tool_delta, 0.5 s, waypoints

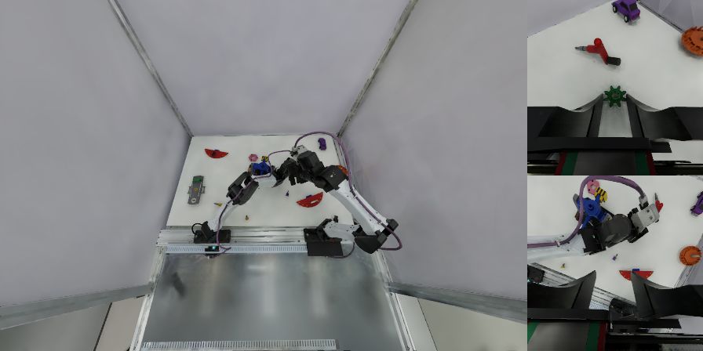R 146 693 383, -26 73 63, 93 3 36, 69. L 191 931 579, 60 36 71, 77 -3 -64, 44. Camera 970, -2 87 49, 100 2 0

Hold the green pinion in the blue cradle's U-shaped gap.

R500500500500500500499 L570482450503485462456
